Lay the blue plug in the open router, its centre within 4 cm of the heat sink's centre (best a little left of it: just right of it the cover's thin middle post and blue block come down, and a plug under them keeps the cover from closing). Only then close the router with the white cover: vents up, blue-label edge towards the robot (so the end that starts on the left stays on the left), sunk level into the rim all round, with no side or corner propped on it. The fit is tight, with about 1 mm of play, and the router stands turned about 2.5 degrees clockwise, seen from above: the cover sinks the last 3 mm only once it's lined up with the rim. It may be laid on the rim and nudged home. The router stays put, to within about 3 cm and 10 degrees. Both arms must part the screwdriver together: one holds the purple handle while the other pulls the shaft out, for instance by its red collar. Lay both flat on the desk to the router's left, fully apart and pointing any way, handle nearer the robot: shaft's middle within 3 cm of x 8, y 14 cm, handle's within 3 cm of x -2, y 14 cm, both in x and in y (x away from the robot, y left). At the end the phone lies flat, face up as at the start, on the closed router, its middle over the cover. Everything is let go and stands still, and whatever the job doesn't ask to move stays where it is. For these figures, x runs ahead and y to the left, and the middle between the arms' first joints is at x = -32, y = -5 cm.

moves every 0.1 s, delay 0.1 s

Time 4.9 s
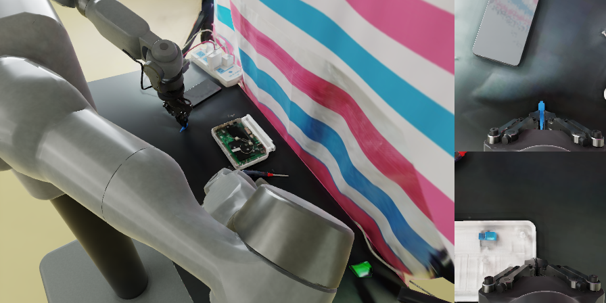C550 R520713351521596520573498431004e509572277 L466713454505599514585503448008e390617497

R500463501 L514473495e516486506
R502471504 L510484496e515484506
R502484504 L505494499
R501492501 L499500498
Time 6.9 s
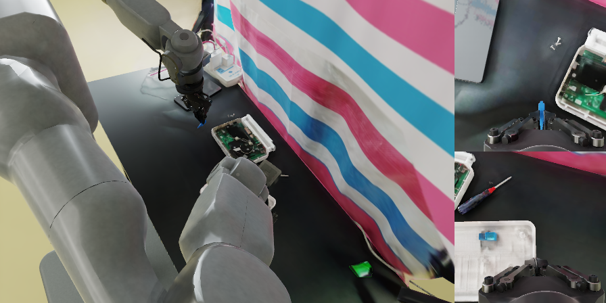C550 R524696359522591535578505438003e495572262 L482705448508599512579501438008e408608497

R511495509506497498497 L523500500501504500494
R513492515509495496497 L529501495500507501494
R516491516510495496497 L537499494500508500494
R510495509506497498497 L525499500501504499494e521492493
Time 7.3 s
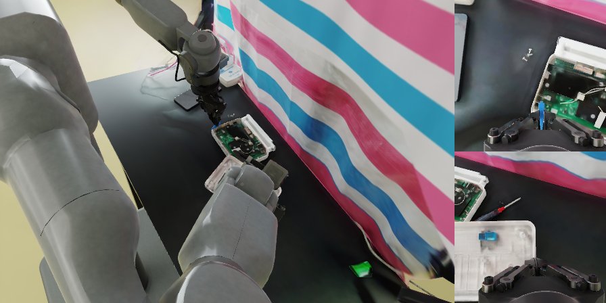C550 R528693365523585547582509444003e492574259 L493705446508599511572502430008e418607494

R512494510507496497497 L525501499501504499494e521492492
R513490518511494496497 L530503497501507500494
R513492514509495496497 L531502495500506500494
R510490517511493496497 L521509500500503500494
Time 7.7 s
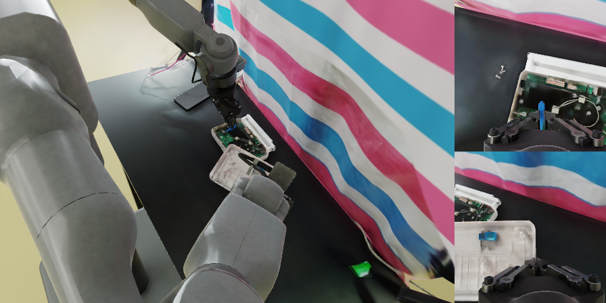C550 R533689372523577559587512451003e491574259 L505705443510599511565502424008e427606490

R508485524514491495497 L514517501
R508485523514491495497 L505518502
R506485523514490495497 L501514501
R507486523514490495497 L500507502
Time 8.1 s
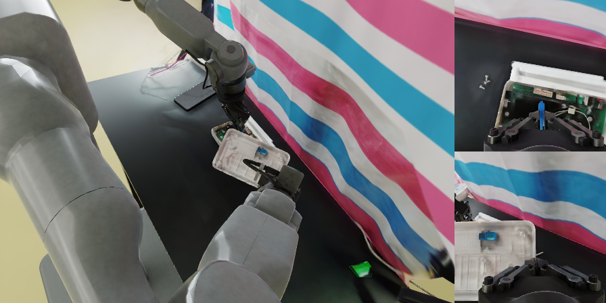C550 R536682382519561577593515465003e494573261 L510710443511599510564501423008e431607486

R507486524514490495497 L500503501
R506486525514490495497 L500501501500501500514
R505487526515489494497 L500501501501501500514
R504488526514489495497 L498492500501500500511
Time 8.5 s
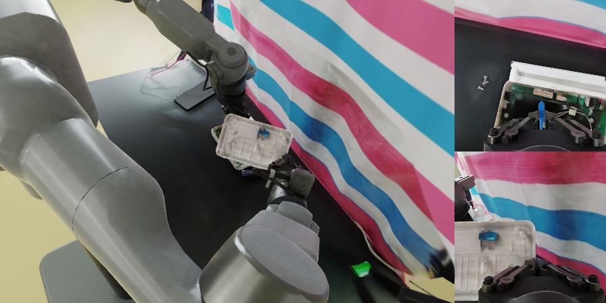C550 R539673394512539591598513482003e503573270 L510711443511599510563501423013e431608486

R504490526513490495497 L497482498
R503492519510493496497 L498471494498503497500
R501499512505495498497e504516507 L498465493496506495500
R501498508504497499497e499516500 L497465491496506494500
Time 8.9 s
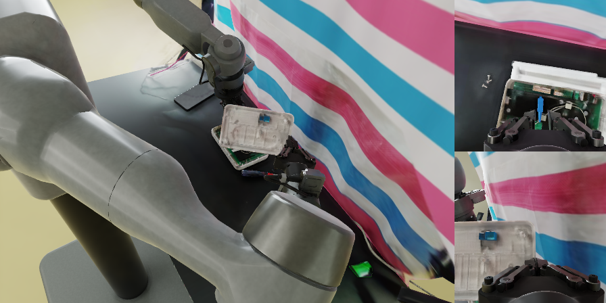C550 R541668403502523597600509496003e511576279 L509703441513599509561499421020e430605489

R502498503 L498465489496507493506
L497465487495509492506
L497464488495509491500
Re495507493 L497464488495509491500
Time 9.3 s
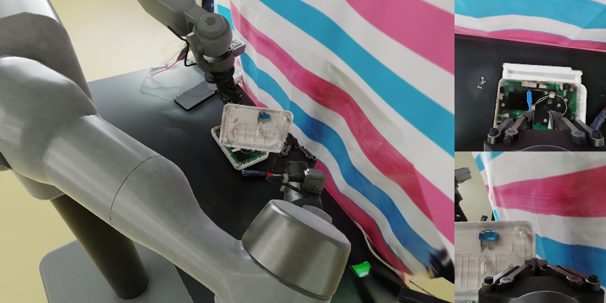C550 R541668404501520598600508498003e510580279 L508689437523597500551488415025e422599495

Re494509492 L497464487495509491500
L498464488495509491500e476498510
L497465487495509491511e476499509
L496465487494509491511
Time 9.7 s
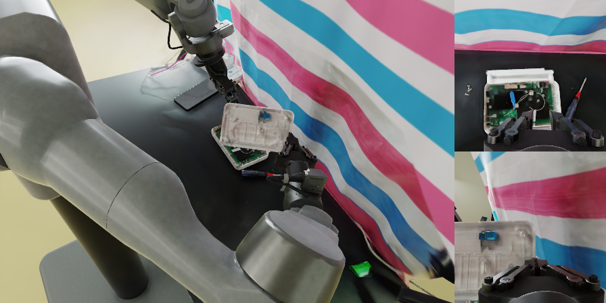C550 R541667404501520598600508497003e509582277 L507675432534593489537476410027e413596500

L496465488495509492507
Re495507494 L498464490496508492500
Re494508493 L498464488495509491500
L498466490495508491500
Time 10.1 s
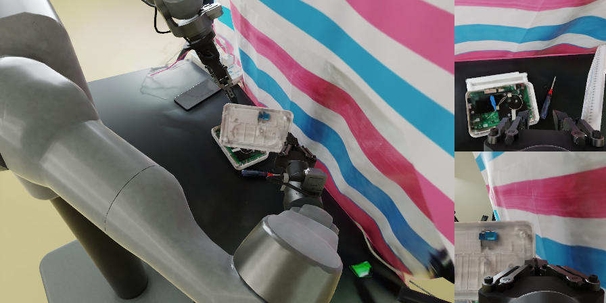C550 R541668404500520598600508498003e508583276 L505661426543587477522465409036e405593503

L498480495498504495500
L503486492498505495500
L506486489497506494500
L506487491497505495500e499491502
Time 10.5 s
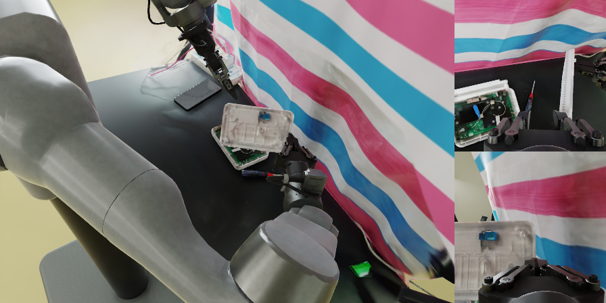C550 R541668404501520598600508498003e507584275 L506653422548582468510459409036e401591504

Re496506496 L505490492498504496500e500488502
Re495506495 L504492496499503496500
L504496496499502497500
L504499497499502499500
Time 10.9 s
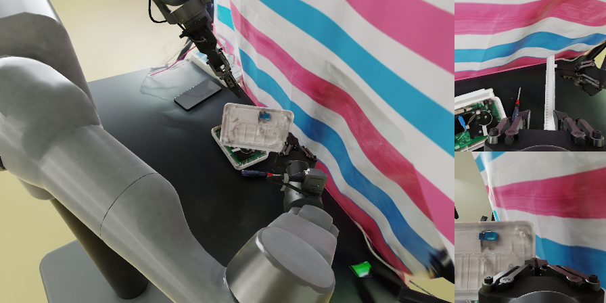C550 R541668404501520598600508498003e506585274 L508648418551578463502456410036e401589505

L504499496499502499500e504491501
L505499498499501498500e504489501
L505500499500501498500
L505500498500501499500
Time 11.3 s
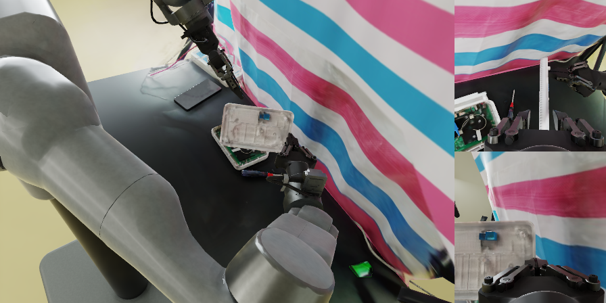C550 R541668404501520598600508498003e506585274 L509648416551576460498454411036e402587505

Re496505496 L504499498
Re496505496 L502500500
Le500493501
L501500502e500493501
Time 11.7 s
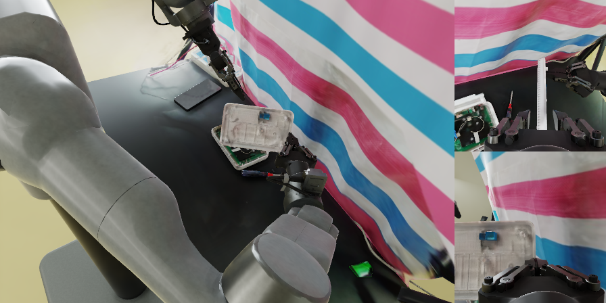C550 R541668404501520598600508498003e505586273 L510648415552575459497454411036e403586505

L501500502
hold
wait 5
L502503498
L504506496
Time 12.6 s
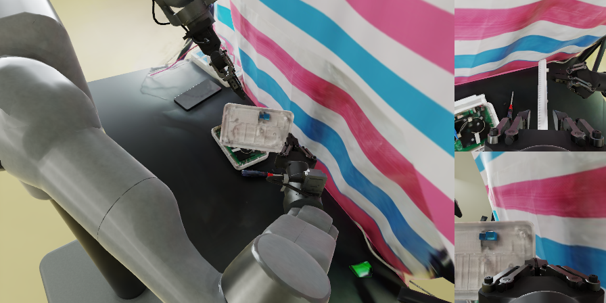C550 R541668404501520598600508498003e505586273 L510648415552575460498454411036e404585505

L506511493
L508514491
L509515491e515499496
L509514493e514497496
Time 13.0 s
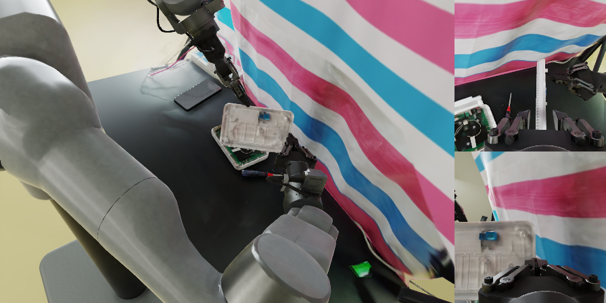C550 R541668404501520598600508498003e505586273 L513652412552575459497454411036e408587503

L507510497
L505507498
Re497505497 L502504499500500500465
Re497505497 L500502499500500500465
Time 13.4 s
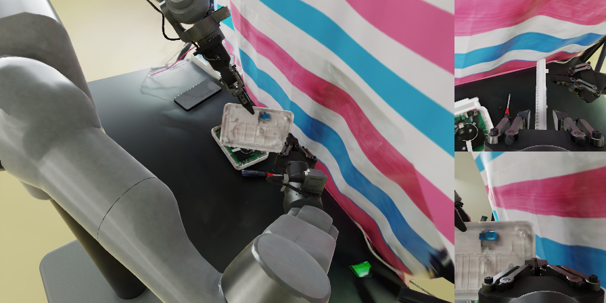C550 R541668404501520598600508498003e505586273 L516655410552575459497454411030e412586502

L500501500500500500477
L500501500500500500487
L500500500500500500487
L500500500500500500487
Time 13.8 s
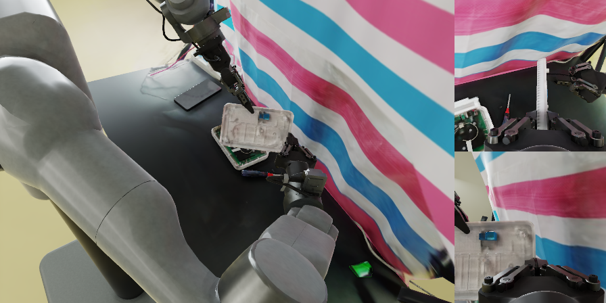C550 R541668404501520598600508498003e504587272 L516656410552575460497454411015e412586502

R500501500500500500527
R500501499500500500527
R500499491500500500521
R500496484500500500506 Le502491501
R499498476497502501500 L499503501502502498490e501490501
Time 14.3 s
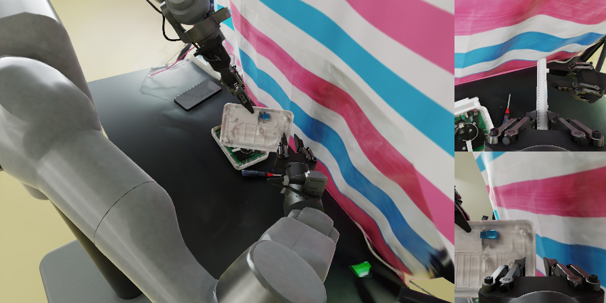C550 R541668402500520598600508498028e503587271 L516656410552575459498454411015e412586502

R497500473495505501500 L498504503505503496490
R494507480492509502500 L494508504510505493490
R491513488489511504500 L492510506513507491490
R486513495488511505500 L490513506514508491490
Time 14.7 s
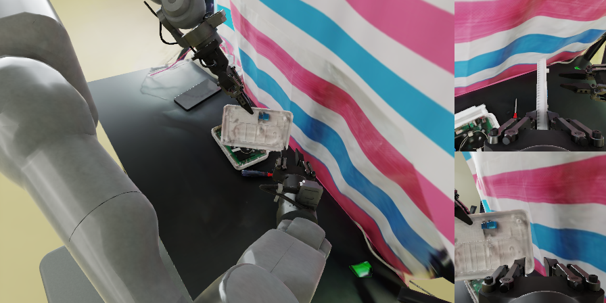C550 R540671393509530595599510487029e497583264 L515658412556575465489465407015e412584502

R487512496488511505500 L491513507514508490490
R486512496488511505500 L491512506514508490490
R486512496488511505500 L490513506513508491490
R484511499489511505500 L489514505513508491490
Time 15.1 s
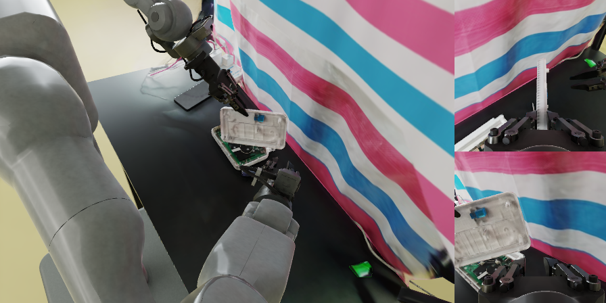C550 R536678389523550584594513467029e493580260 L513663416564572474474488404015e411584503

R484511500489511505500 L489514506514507491490
R478510506488510505500 L489514505514508491490
R474507512488510505500 L490514505513508491490
R469504517489509505500 L490515507513507491490e493510501
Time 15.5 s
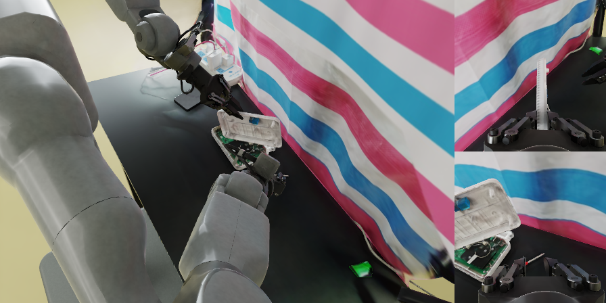C550 R531685386533567567584510448029e495581262 L510668419572567480463513408015e410585503

R468504518489509505500 L489514506514507491490e493511500
R468505519489509505500 L489515506514507491490
R467505520489508505500 L490514505514508491490
R467506520489508505500 L490515506514508491490
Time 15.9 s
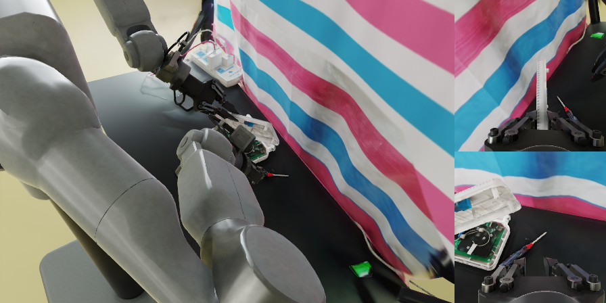C550 R521688388539580546573504431029e506587275 L508673422580559486457538418015e409588503

R468506520490508505500 L491515507514508491490
R474504518493506504500 L491516508514507491490e496510499
R482503515495503503500 L492515507514507491490e496512499
R490501509497501501500 L491516509514507491490
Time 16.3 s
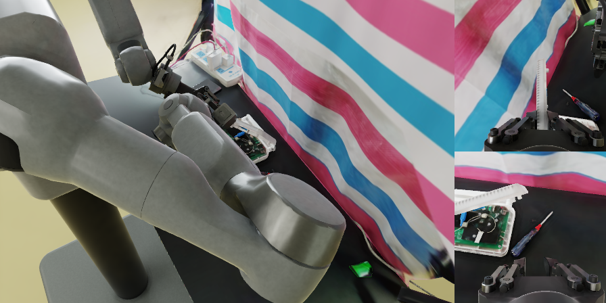C550 R511690392538588529563498423029e517594294 L505678424586549487456561434015e409591503

R496500506 L492515510514507490490
R498500502 L491516509514507491490
L491516508514507491490
L492515508514508491490
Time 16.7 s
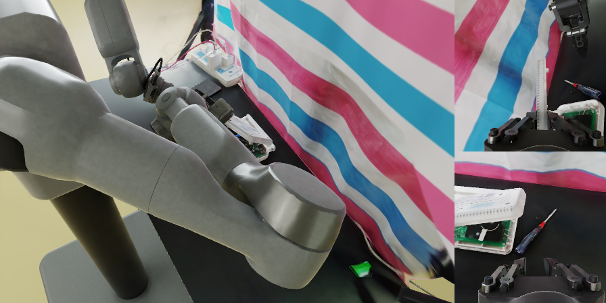C550 R510690394538588528563497422029e518595298 L502683428592538486460579453015e409594502

L492516508515508491490
L493515509515507490490e500513496
L492516508514507491490e499514496
L495511507508503495490
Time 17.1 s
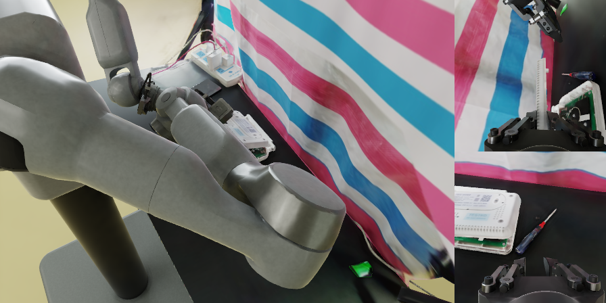C550 R509690394538588528563497422029e518595299 L499688430595527482469592475015e411598500

Re503493504 L499509505505502497490
Re503493504 L501507502504503497490
L500510504504502498490
L500508503503501498490
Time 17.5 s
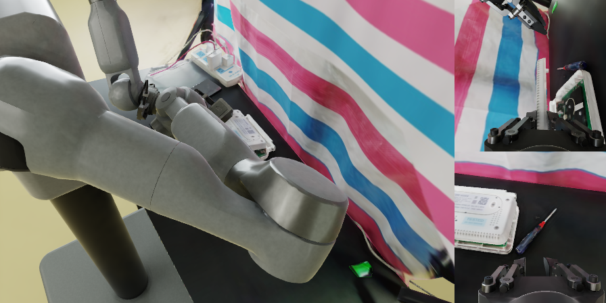C550 R509690394538588528563497422029e519594300 L499692432595524481473595484015e412601499

L500505501
L500504501
L501504501
L502505500
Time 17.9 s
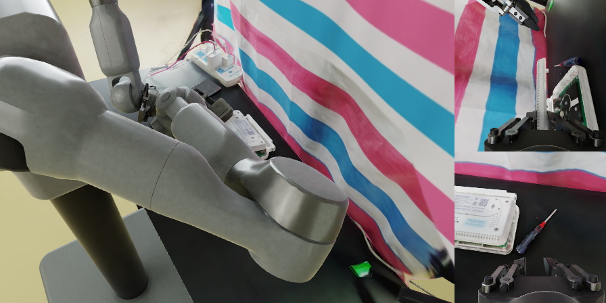C550 R509690394538588528563497422029e519593300 L499694433595523481474596486015e412602498

Re502494503 L503504500
Re502494503 L502501500
hold
hold
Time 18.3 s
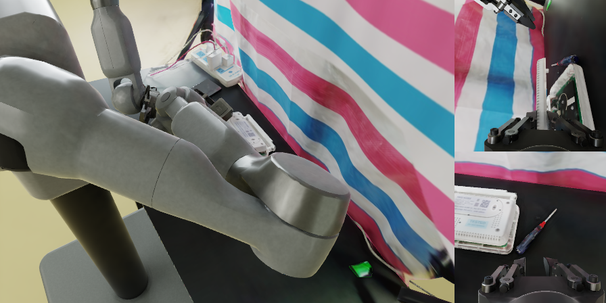C550 R509690394538588528563497422029e519592300 L499696434595523481474596486015e413603498

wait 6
L500502500500501499490
L500504501
L501508501
L501509500
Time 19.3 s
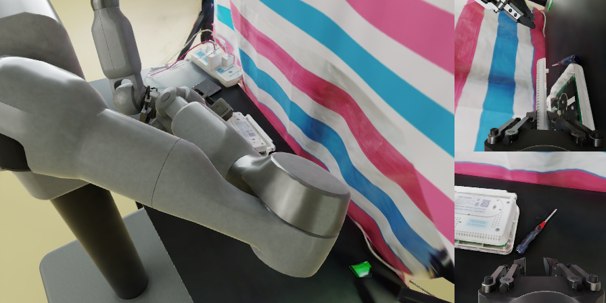C550 R509690394538588528563497422029e519592300 L500697434595522480475596486015e413604497

L501507500
L501506500
L501505500
L500506500
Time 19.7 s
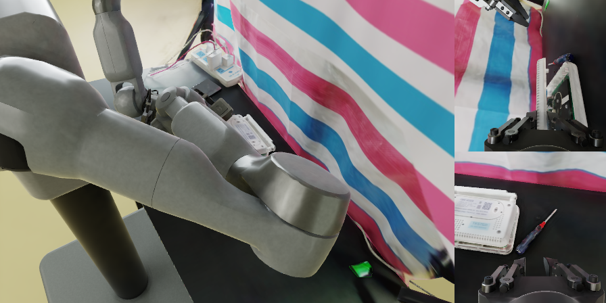C550 R509690394538588528563497422029e519592300 L500699434595522480475596486015e414606496

L501504500
L501504500
L501504500
L500503500
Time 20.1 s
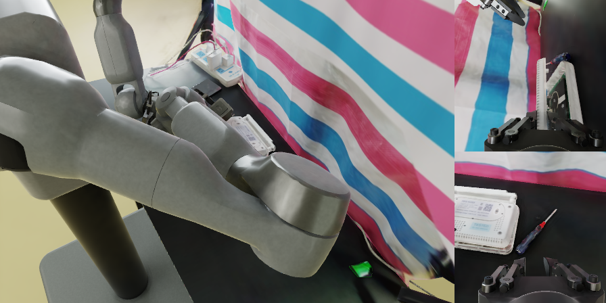C550 R509690394538588528563497422029e519592300 L500701434595522480475596486015e414607496

hold
hold
hold
L500501499499500502490
L499502499497500505490
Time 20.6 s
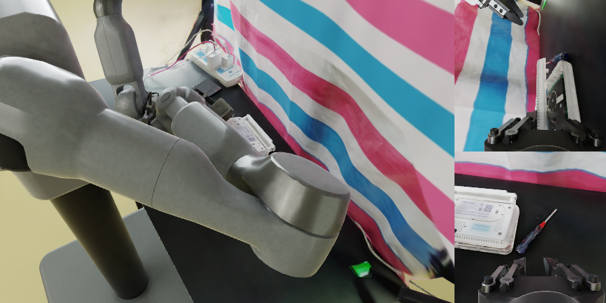C550 R509690394538588528563497422029e519592300 L500702434595522480474596486015e414607496

L496503498495500509514
L493506498494500512500
L492507498494500512511
L494503498494500511500
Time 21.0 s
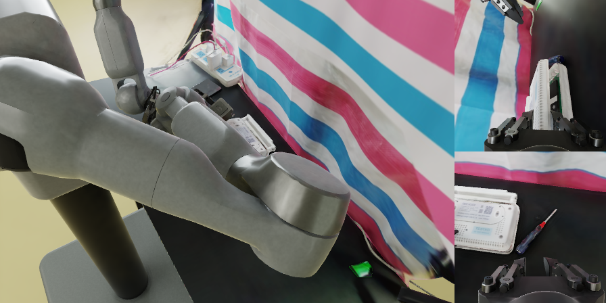C550 R509690394538588528563497422029e519592300 L499703433592533478462590479026e414603497

L493503498496500508500
Re502494503 L492502497498500504500
R501503502502505501500e503498508 L490504496e492503502
R502505504503509501500 L490504496e491505501
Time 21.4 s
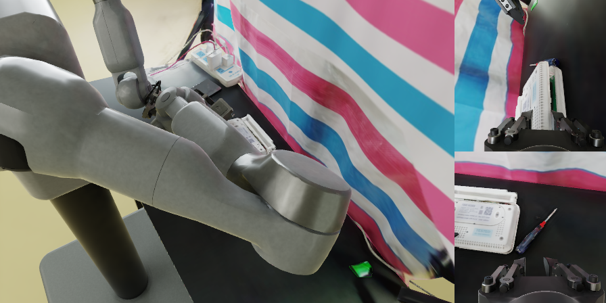C550 R509690394538588528562498421029e520592302 L497704432589540476455586475028e413600499

R502510506503513501500 L491503497
R501513508504517502500 L492500496
R500514509505518503500 L496500499
R500514509505518503500 L498500500
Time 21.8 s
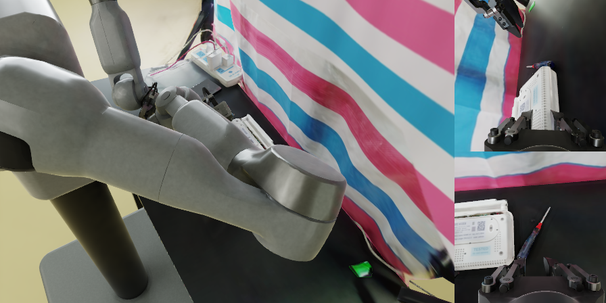C550 R510694397542587525543505410029e521596307 L495705431588540476454585475028e411601499

R500515509505518503500e501513523 L501501503
R500514509504516502500e500512521 L504501504
R501508506502509501500 L504501505
R500507505502508501500 L504500504
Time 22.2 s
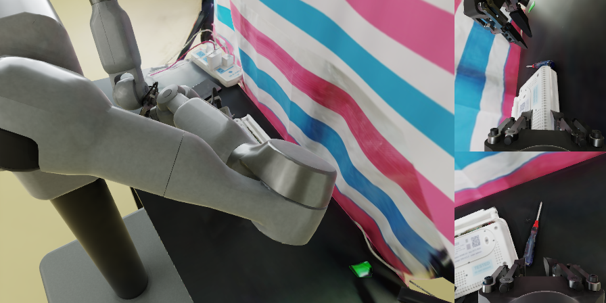C550 R511699400545587520520512403029e520602314 L495705431588540476454585475028e411601499

R501507504503510501500 L504500502
R500507504502509501500 L505500503
R500506503502508501500 L504500502
R500504503501505501500 L503501502
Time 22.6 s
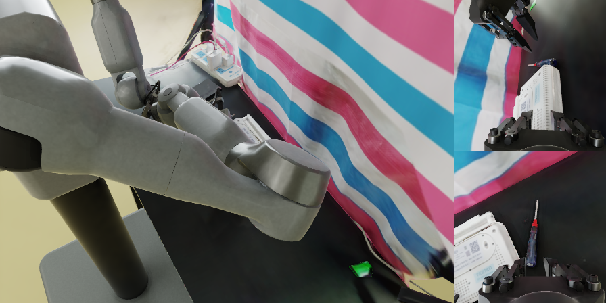C550 R511701402546587518507516402029e520605317 L497705432588540476454585475028e412601499

R500505502501505501500 L502501502
R501505502502506501500e494514500 L503501503
R500506502501507501500e493517499 L503500503
R499505500500504501500 L502500502
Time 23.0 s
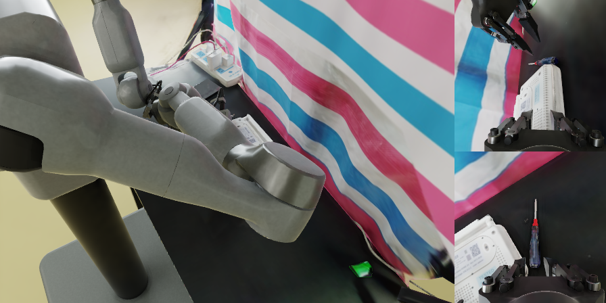C550 R511703403547587516499519402029e519609318 L498705433588541476454585475028e412600499

R499502501
hold
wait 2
R504507500 L494497503
R507513501 L486493506500500501500
